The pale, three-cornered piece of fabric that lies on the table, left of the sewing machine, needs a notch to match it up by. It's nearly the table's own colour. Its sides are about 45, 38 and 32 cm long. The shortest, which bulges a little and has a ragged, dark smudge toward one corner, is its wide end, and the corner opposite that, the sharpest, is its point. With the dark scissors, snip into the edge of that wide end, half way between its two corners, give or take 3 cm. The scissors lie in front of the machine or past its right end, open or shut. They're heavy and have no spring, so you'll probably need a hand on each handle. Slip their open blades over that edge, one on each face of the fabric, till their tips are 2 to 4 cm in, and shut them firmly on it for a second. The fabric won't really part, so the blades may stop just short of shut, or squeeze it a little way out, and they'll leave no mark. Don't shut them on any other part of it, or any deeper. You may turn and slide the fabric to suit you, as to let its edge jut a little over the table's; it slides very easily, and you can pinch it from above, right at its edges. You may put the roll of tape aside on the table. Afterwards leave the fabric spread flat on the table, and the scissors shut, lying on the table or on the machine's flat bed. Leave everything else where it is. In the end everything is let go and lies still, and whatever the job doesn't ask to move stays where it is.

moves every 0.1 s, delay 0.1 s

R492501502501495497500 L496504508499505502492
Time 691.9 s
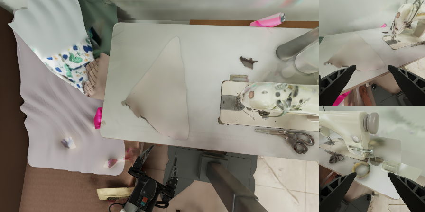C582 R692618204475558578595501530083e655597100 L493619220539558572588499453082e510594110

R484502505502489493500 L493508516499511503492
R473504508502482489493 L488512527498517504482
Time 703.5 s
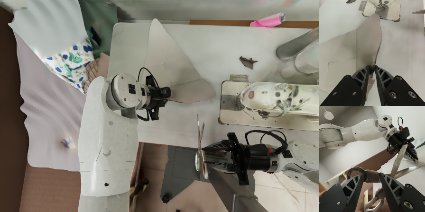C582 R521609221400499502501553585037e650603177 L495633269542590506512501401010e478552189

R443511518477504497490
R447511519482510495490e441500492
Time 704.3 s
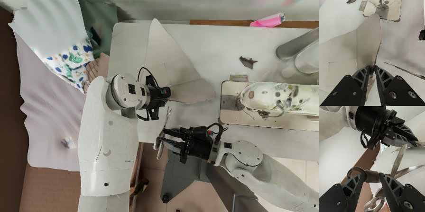C582 R491622236405517527531575559037e617602175 L495633269542590506512501401010e478552189

R506496527
R504494519
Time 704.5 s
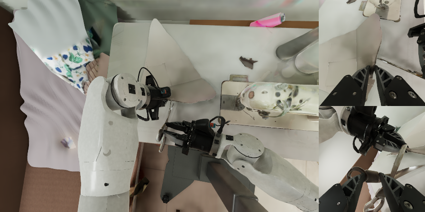C582 R493623242406518528531575559037e616601178 L495633269542590506512501401010e478552189

R504495515
R501494509 Le500495502
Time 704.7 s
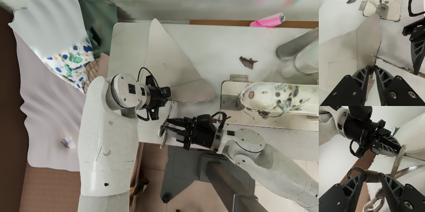C582 R494623244406518528532575559037e616600179 L495633269542590506512501401010e478551189

R499493505 Le500495502
R498492503
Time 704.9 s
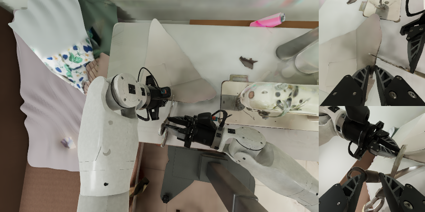C582 R494623245406518528532575559037e616599180 L495633269542590506512501401010e478551189

R499492503
R499493503
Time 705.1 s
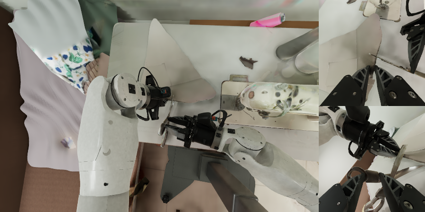C582 R494623245406518528532575559037e616599180 L495633269542590506512501401010e478550189

R499493503
R499494501
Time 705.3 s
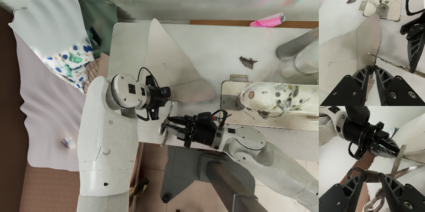C582 R494622246406517529532575559037e616599180 L495633269542590506512501401010e478550189

R499496501
R500498501
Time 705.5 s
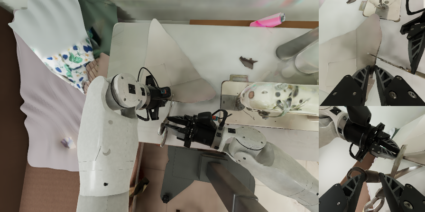C582 R494622246406517529531575559037e616599180 L495633269542590506512501401010e478550189

hold
hold
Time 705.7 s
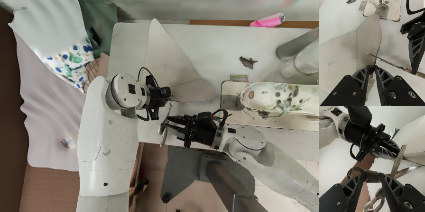C582 R494621246406517529531575559037e616599180 L495633269542590506512501401010e478550189

hold
R500504499504500498490
R499507497509500496490
R498512494514500495490
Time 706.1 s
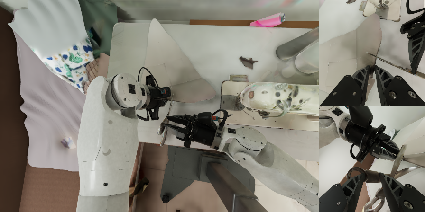C582 R494622246406517530533571563037e616599180 L495633269542590506512501401010e478550189

R498513493516500494490
R498515492515499493490
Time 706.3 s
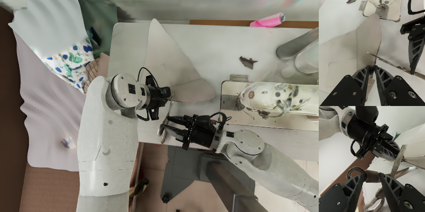C582 R493624245407517532536561570037e617600180 L495633269542590506512501401010e478550189

R499516493515500494490
R499516495515500494490
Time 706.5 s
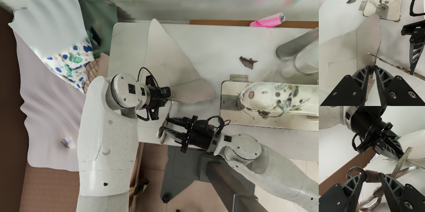C582 R493626244407517534537554575037e617600180 L495633269542590506512501401010e478550189

R500519495514500494490
R500518496512500495490
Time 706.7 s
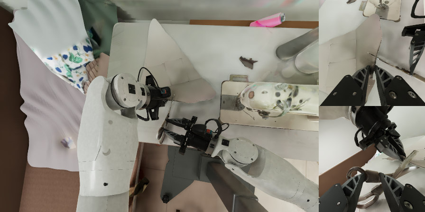C582 R493630243408517536540542581037e617600180 L495633269542590506512501401010e478550189

R500517497510500495490
R499515498508500496490
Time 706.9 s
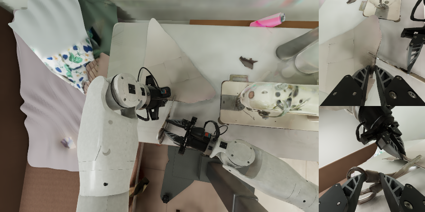C582 R492632242409517537541535584037e616600180 L495633269542590506512501401010e478550189

R500516499507500496490
R502518499506500496490
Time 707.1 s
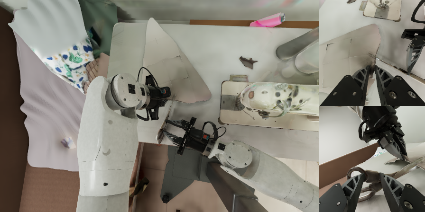C582 R492632242409515538541531586037e616599180 L495633269542591507512501401010e478550189

R503520499505500496490
R504520499503500495490
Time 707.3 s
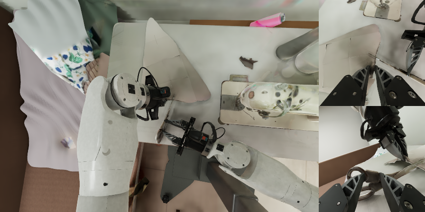C582 R491633242409514539541528587037e615599180 L494633269542591507513501401010e478550189

R505520499502500495490
R505519499501500495490
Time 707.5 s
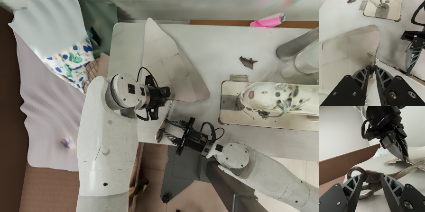C582 R491634242409513539541525588037e614599180 L494633269542591507513501401010e478550189

R505518499500500496490
R506518499499500496490
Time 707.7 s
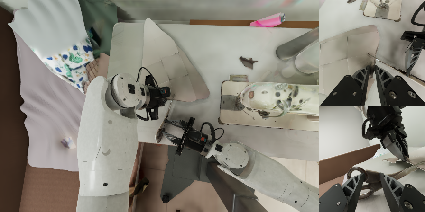C582 R491634242409513539541524588037e614598180 L494633269542591507513501401010e478550189

R506518499499500496490
R506517499499500496490
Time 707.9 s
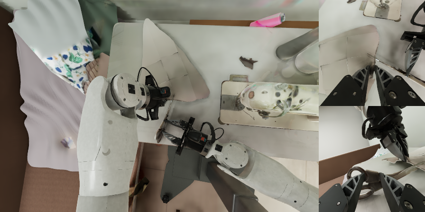C582 R491634242409513539541524588037e614598180 L494633269542591507512501401010e478550189

R506517498499500496490
R506517498499501496490
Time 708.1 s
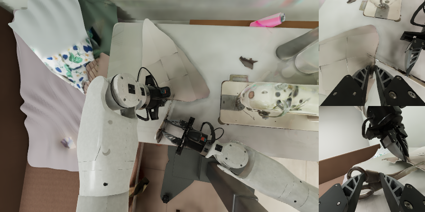C582 R491634242409513539541524588037e614598180 L494633269542591507512501401010e478550189

R506517499499501496490
R506517498499500495490e503500502
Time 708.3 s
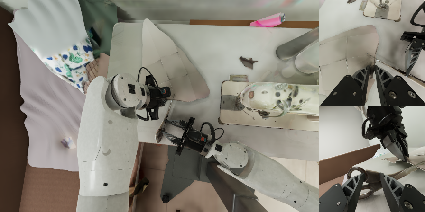C582 R491634242409513539541524588037e614598180 L495633269542591506512501401010e478550189

R506517498499500495490
R506517498499500496490
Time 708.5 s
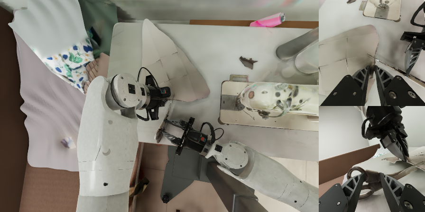C582 R491634242409513539542524588037e614598180 L495633269542591506512501401010e478550189

R506517499499500496490
R506517499499500496490
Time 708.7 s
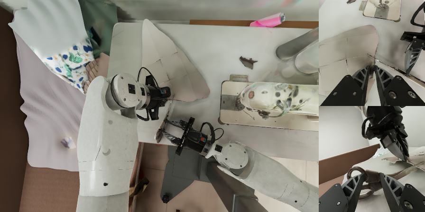C582 R491634242409513539541524588037e614598181 L495633269542591506512501401010e478550189

R506517499499500496490
R506517499499500496490
R506517499499500496490
R506517499499500496490
R506517499499500496490
R506517499499500496490
R506517499499500496490
R506517499499500496490
R506517499499500496490
R506517499499500496490
R506517499499500496490
R506517499499501496490
R506517499499501496490
R506517499499500496490
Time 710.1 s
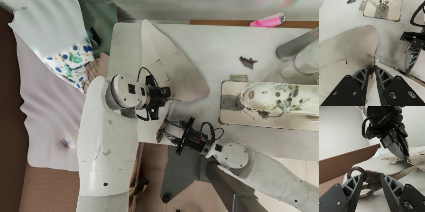C582 R491634242409513539541524588037e614598181 L495633269542590506512501401010e478550189

R506517499499500496490
R506517499499500496490
R506517499499500496490
R506517499499500496490
R506517499499501496490
R506517499499501496490
R506517499499500496490
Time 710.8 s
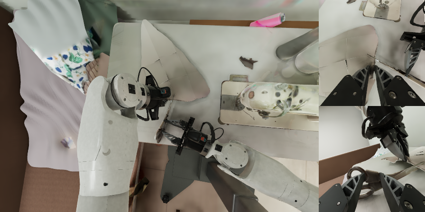C582 R491634242409513539541524588037e614598181 L495633269542590506512501401010e478550189

R506517499499500496490
R506517499499500496490
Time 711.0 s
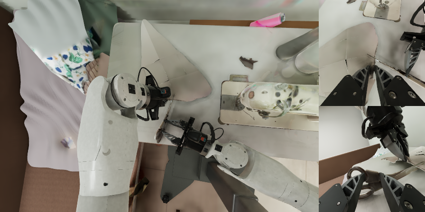C582 R491634242409513539541524588037e614598181 L495633269542590506512501401010e478550189

R506517499499500496490
R506517499499500496490
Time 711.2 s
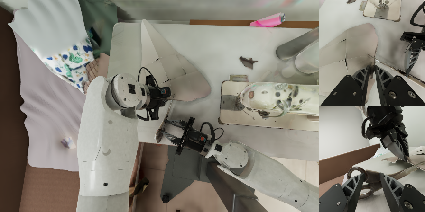C582 R491634242409513539541524588037e614598181 L495633269542590506512501401010e478550189

R506517499499501496490
R506516499499501496490
R506516499499500496490
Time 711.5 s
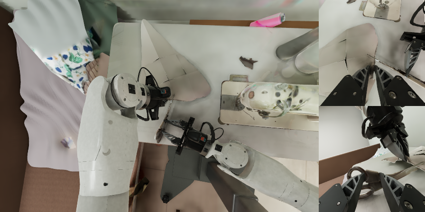C582 R491634242409514539541524588037e614598181 L495633269542590506512501401010e478550189

R506517498499500496490
R506517499499500496490
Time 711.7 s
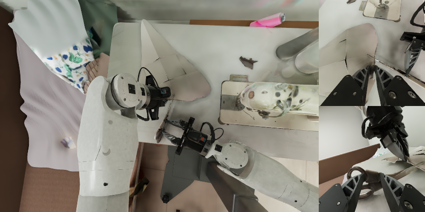C582 R491634242409514539541524588037e614598181 L495633269542590506512501401010e478550189

R506509499495500498490
R507502499492500499490
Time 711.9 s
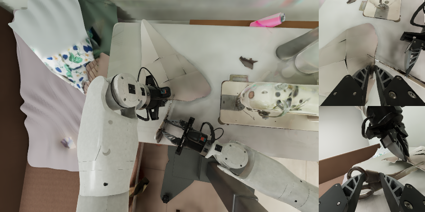C582 R491634242409514539541526587037e614598181 L495633269542591506512501401010e478550189

R507495501488500501490
R505489502486501503490
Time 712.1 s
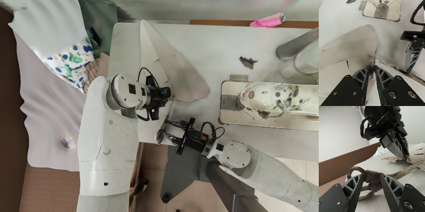C582 R492633242409517537540534585037e616599181 L495633269542590506512501401010e478550189

R503485503485501504490
R501481503483500506490
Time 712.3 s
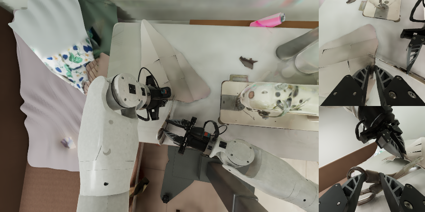C582 R493630242408518536540544580037e617599181 L495633269542590506512501401010e478550189

R500482499483500506490
R499485495484501506490
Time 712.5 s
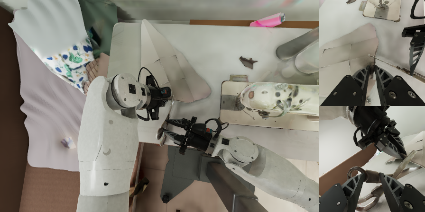C582 R493626243407518533537556574037e617600180 L495633269542590506512501401010e478550189

R495489483489500504490
R491491474494500502490
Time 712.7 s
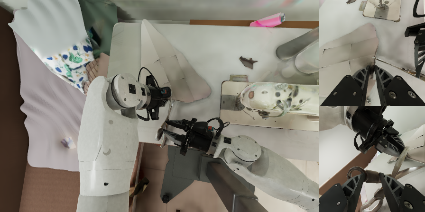C582 R492624240407518532536563569037e617601179 L495633269542590506512501401010e478550189

R495483458496500502490
R500475447496499502490
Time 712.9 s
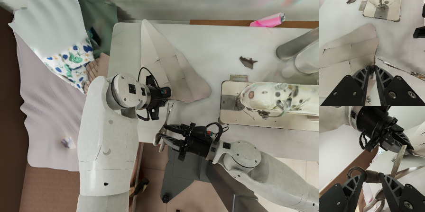C582 R490621234407518532536565567037e619603175 L495633269542590506512501401010e478550189

R515474452505495498490
R528477463515493494490
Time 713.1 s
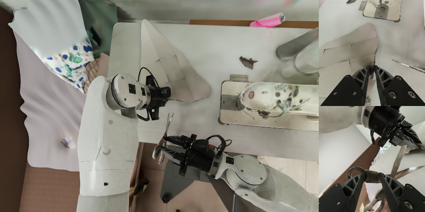C582 R492616223406518529534564569037e624606171 L495633269542590506512501401010e478550189

R535487478522492492490 L500504496
R532490481523491492490 L500509493
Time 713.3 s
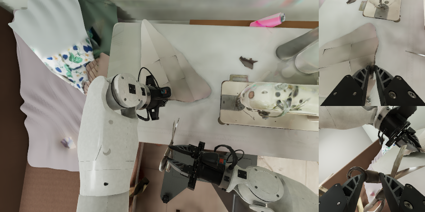C582 R499613218406520527534551579037e632607172 L495633269542590507512502401010e477550189

R532494486524491491490e537496510 L501516488
R531494486524491491490e535494510 L503520484
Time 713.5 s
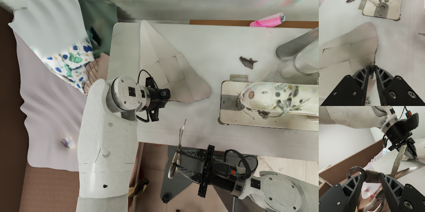C582 R506612216406522525532534589037e640606174 L495635267542590507513502401010e477551187

R532494486523491491490 L502522482
R532495486523491491490 L503522483
